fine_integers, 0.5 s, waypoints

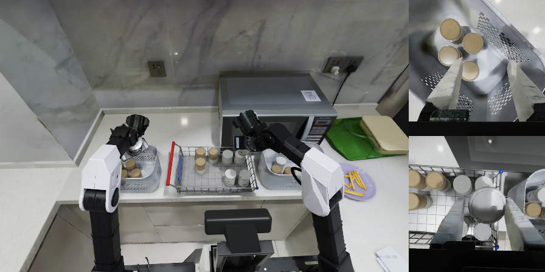R 417 -105 252, 65 0 -76, -1 -100 0, 52. L 437 354 186, 45 32 -83, 60 -80 1, 57. Camera -94 66 835, 69 -1 -73, -3 -100 -1
41651,-10479,25200,-29445,181,-10938,5234,43666,35369,18586,-27085,-9071,-8184,5706

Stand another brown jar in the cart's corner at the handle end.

41105,-1600,18115,-28732,-5129,-8467,3010,44871,45152,12325,-23757,-14206,-6806,5762
